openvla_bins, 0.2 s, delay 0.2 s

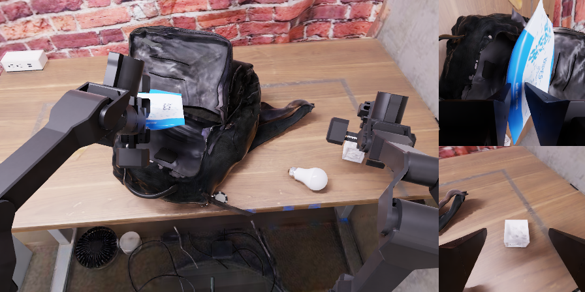R 369 -27 835, 25 -13 96, 95 23 -22, 86. L -165 -52 716, 5 -2 100, 1 -100 -3, 17. Camera 739, -2 -65 -76

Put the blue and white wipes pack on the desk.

128 128 128 128 128 128 254 113 129 132 127 126 126 34
